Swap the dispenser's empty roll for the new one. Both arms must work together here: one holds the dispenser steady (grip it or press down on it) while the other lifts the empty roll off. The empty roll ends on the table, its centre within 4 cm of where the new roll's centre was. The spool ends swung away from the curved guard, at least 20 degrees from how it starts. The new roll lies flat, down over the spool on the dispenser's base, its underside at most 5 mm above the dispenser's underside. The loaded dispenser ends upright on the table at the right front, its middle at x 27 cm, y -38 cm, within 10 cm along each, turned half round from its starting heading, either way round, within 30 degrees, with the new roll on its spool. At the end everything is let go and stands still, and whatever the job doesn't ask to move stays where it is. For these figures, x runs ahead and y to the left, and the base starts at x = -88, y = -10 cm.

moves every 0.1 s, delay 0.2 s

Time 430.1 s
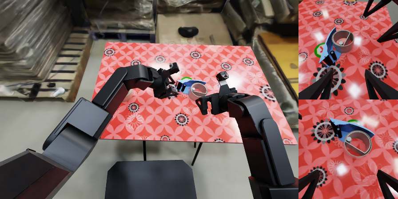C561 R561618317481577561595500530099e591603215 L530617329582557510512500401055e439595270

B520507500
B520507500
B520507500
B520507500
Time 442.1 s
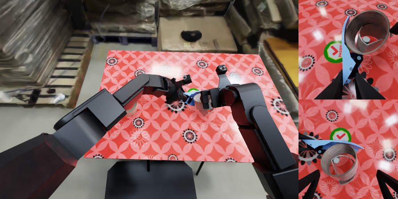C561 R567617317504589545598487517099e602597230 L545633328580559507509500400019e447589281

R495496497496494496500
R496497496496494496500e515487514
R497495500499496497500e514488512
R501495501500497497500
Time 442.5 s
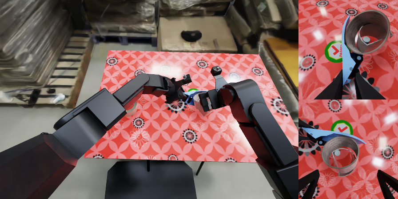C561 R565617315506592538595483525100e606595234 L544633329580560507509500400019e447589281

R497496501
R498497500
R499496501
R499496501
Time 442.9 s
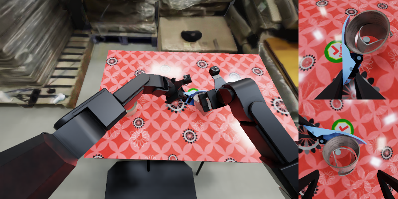C561 R566617315508592538594481527100e609592236 L545633329580560507509500400019e447589281

R499497501
R499498500
hold
hold
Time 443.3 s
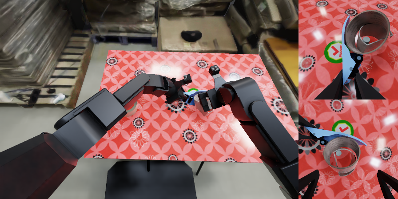C561 R565616316507592538594481528100e609592237 L545633329580560507509500400019e447589281

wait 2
R497503502501500501500
R495506503502499502500
R495509502502499502500
R496509499e505495503
R496511498e506494505
R499511500499498499500
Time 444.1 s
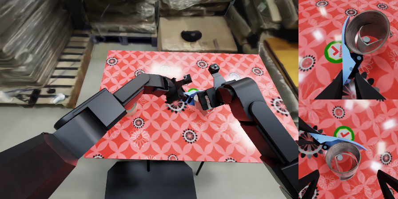C561 R563616317504590543595483528100e609592237 L545633329580560507509500400019e447589281

R499508505
R499510502500500501500
R499508501
R499507498e504495503
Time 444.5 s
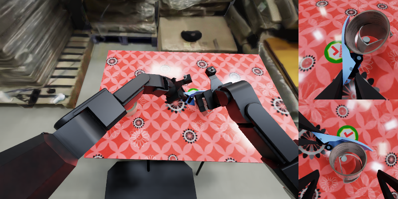C561 R562618318503590544594483529100e611591238 L545633329580560507509500400019e447589281

R500506499e504495504
R503504500
R503502502
R502503501
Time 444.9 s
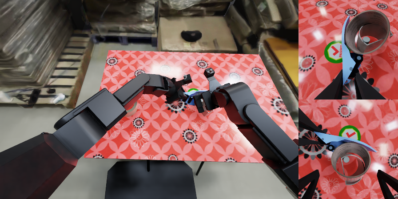C561 R561620317502590544594484530100e611590239 L545633329580560507509500400019e447589281

R501502501
hold
hold
hold
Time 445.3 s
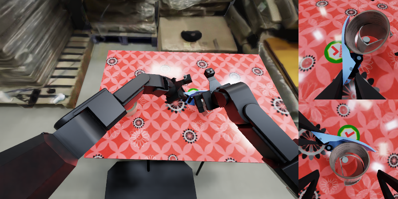C561 R562621318502590543594483530100e611590239 L545633329580560507509500400019e447589281

hold
R501506504
R501513507
R503517508
R500515506
R496513504e500497507
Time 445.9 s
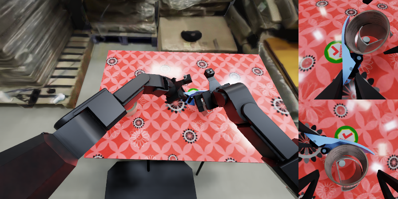C561 R564624320504590544594482529100e611590239 L545633329580560507509500400019e447589281

R494509502e501497507
R498506502
R500506502
R499507502
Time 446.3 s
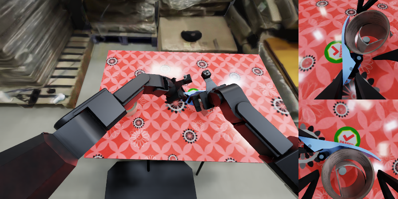C561 R563628322503590544594483529100e611590241 L545633329580560507509500400019e447589281

R499508502
R498508502
R498505501
R496502500e502496505
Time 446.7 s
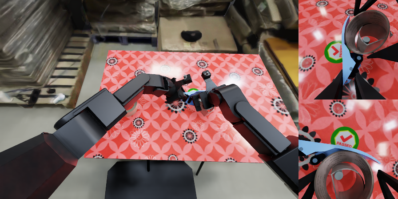C561 R564630324504590544594482529100e611590242 L545633329580560507509500400019e447589281

R495500499e502496504
R497500499
hold
hold
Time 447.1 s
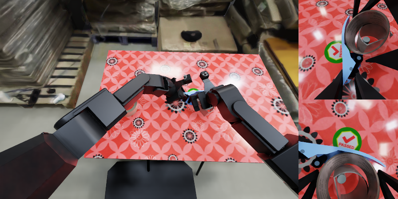C561 R563631324502590543594483529100e611589243 L545633329580560507509500400019e447589281

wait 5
R501499500500500500460
R501499500500500500460
R501499499500500500460
R501499499500500500460
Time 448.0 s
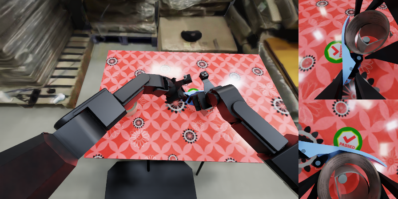C561 R562631324502590543594484529082e611589243 L545633329580560507509500400019e447589281

R501499500500500500460
R501499500500500500460
hold
hold
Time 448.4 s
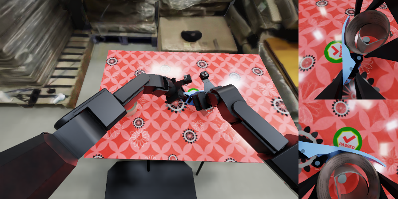C561 R562631324502590543594484529082e611589242 L545633329580560507509500400019e447589281

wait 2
R501496500503500501490
R501492500507500503490
R499490497510500506490
R498487497513500509490
R499484499514500510490
R500483499514500509490
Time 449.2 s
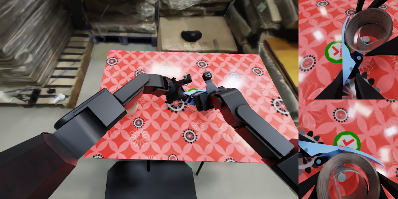C561 R562629324495583555595487528082e613589237 L545633329580560507509500400019e447589281

R500482498515501509490
R498483496514500510490
R498482496514500509490
R501478498514501508490
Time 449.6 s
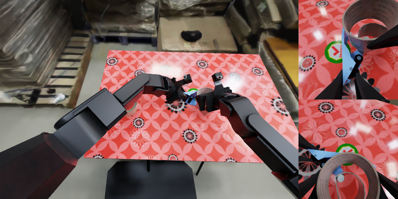C561 R562623324484568572596495526082e615588228 L545633329580560507509500400019e447589281

R499478498510500507490
R499478498508500505490
R499484500505500503490
R499493498
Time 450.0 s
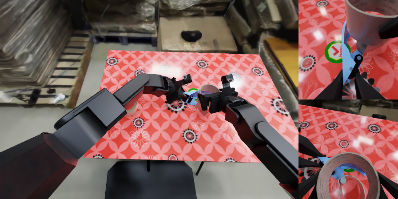C561 R563615324479553582597499525082e616587222 L545633329580560507509500400019e447589281

R499497499
R499497499
R499497499
R499497499
R499498499
hold
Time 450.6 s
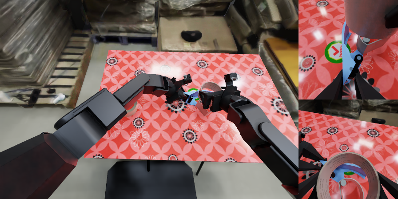C561 R563613324479552583597500525082e617587222 L545633329580560507509500400019e447589281

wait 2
R504499503500496500490
R510498507500492500490
R527498516500488497490 L497493499500498500490
R537499524500486497490 L494487499500496500490
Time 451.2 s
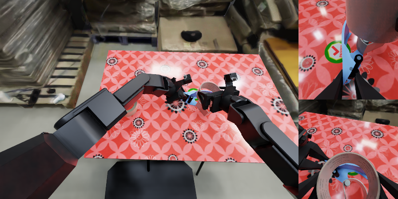C561 R561613323470552580594503533082e620583223 L545633329580560507509500400019e447589281

R544497529501486495490 L491485497500490498490
R544499528500486496490 L485492496500484498490
R542501527499486496490 L481498492500482498490
R542503527499487496490 L482498492500482498490
